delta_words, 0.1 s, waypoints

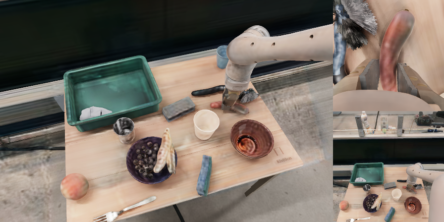R 237 718 512, 0 100 0, -11 0 -99, 29. Camera 736, 0 83 56, 100 0 0

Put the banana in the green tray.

R left 41 up 44 away 11 ccw 1 close 29
